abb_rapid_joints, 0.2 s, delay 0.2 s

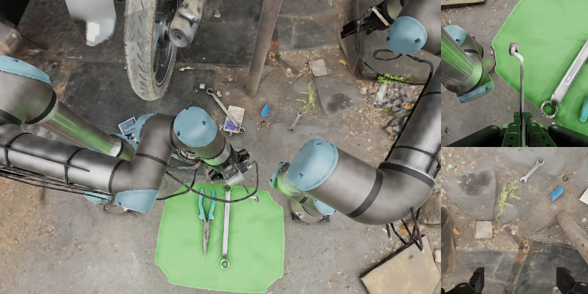R joints 61 -103 89 -95 -71 -41, 510 -452 458, 43 13 -90, -27 96 1, 88. L joints -12 -105 107 -112 -89 -134, 37 -69 349, -5 -34 -94, -54 80 -26, 6. Camera -150 -22 1049, 36 1 -93, 4 -100 1
T_ROB_R: MoveAbsJ [60.9,-103.0,88.7,-94.9,-71.5,-41.3], vmax, fine, tool0;
T_ROB_R: g_MoveTo 87.6;
T_ROB_L: MoveAbsJ [-12.3,-105.3,106.7,-111.5,-88.5,-134.1], vmax, fine, tool0;
T_ROB_L: g_MoveTo 6.4;

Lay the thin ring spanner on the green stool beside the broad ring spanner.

T_ROB_L: MoveAbsJ [-28.9,-100.9,107.3,-117.7,-88.2,-112.8], vmax, fine, tool0;
T_ROB_L: g_MoveTo 0.3;
